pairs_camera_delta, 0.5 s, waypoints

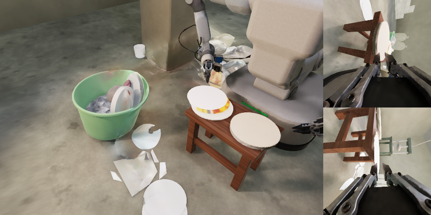R 256 -150 1204, -14 73 -67, -2 -68 -74, 14. L 541 89 880, -86 13 49, -40 -78 -49, 15. Camera 698, 0 -76 -65

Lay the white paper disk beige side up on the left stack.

R: position x=-4 y=+10 z=+5 rotation rx=-4.3 ry=-0.8 rz=+0.3 grip=+1 | L: position x=+0 y=+0 z=+0 rotation rx=-0.1 ry=+0.0 rz=+0.0 grip=+1
